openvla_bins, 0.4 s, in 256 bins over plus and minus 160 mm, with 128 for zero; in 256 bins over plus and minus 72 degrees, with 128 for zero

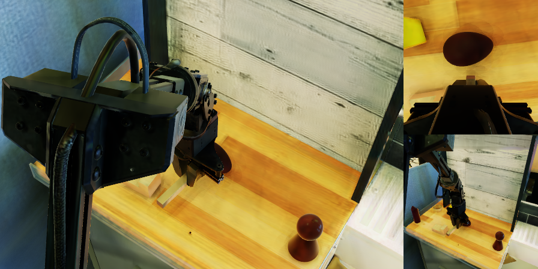R -14 45 750, 0 58 81, 75 54 -39, 10. Camera 671, 0 -60 -80

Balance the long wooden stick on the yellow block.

127 87 123 126 141 147 1
